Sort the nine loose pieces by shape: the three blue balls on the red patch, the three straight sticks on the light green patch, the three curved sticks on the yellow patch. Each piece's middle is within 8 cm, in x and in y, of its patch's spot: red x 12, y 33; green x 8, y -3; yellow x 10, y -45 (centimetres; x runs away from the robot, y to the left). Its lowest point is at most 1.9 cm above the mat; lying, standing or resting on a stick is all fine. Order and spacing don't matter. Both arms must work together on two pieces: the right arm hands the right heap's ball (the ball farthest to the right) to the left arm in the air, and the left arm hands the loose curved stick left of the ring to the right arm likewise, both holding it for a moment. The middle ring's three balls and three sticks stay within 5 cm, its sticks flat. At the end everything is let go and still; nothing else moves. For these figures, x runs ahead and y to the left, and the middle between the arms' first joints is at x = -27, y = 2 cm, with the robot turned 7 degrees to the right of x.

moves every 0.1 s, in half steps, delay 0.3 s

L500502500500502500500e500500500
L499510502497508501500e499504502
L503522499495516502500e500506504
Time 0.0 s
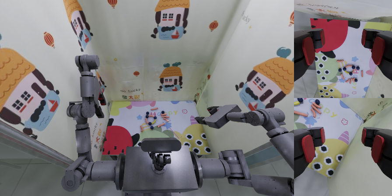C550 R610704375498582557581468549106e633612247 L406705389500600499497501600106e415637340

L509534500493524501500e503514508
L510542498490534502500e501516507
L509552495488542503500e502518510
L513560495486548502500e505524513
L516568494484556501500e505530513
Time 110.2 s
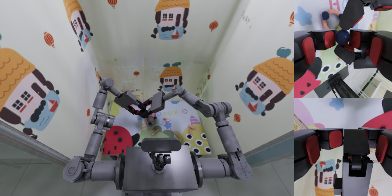C550 R483744414433573509487501401007e587642344 L487745408564576491575435485012e410683354

hold
hold
R498498499
hold
hold
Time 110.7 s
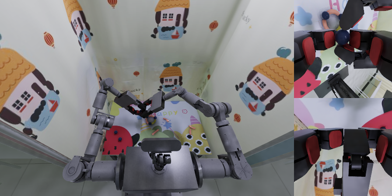C550 R483744414433574509487501401007e588642344 L487745408564576491575435485012e409683354

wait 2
R500500500500500500540
R502500501500500500540
R501500498498500499540
R502500501500500500540
R509490504502500501540
R513480502500500500525
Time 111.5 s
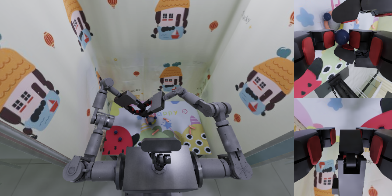C550 R483744412433574508487499401053e588642344 L486745409563577492576436486010e409683354

R533454496500500500512
R550432493
R559416497
R561414493
R554426493
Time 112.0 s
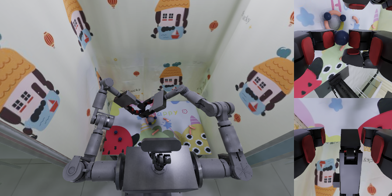C550 R488738412433574508487500401106e591638342 L486745409563577492576436485009e409683354

R546438495
R525466499
R509490500
hold
hold
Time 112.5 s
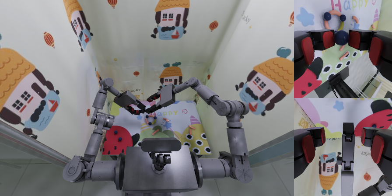C550 R501720411433574509487500401106e599628337 L486745409563577492576436485009e409683354

hold
L493508497501504503497e500500500
L472530484505512513497e503504499
L446558470509522527497e501516498
L419578455513532537497e502524496
L398592440513542546497e504530495
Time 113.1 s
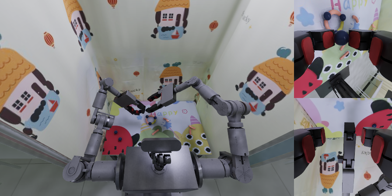C550 R502719411433574509487501401106e600628336 L485746408562578491576437483009e410683354

L383596429510552553497e511528496
L372590424505556555497e516524494
L370574425499556553497e514528493
L376556430496554551497e514528493
L392540442495546544497e513524495
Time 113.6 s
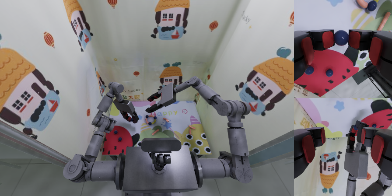C550 R502719411433574509487501401106e600628336 L460768394522596485581473448008e412688353

L418524459493536532497e509520495
L450512474495522520497e508512497
L480504491498508508497e503504499
L496502498
hold
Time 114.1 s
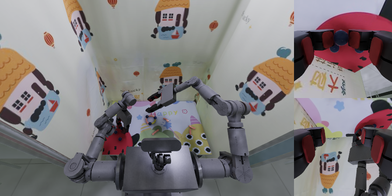C550 R502719411433574509487501401106e600628336 L434779379478596481558497419008e415694352

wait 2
L500512500
L500524500
L500518500
L500510500
L500510500
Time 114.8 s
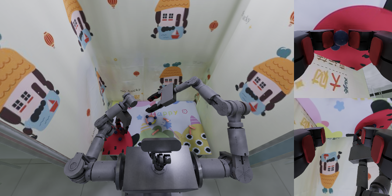C550 R502719411433574509487501401106e600628336 L432781378476595481557498418008e415695351

L500508500500500500540
L500502500500500500540e495488502
L500498500500500500540e494484504
L500498500500500500517
L500486500500500500512
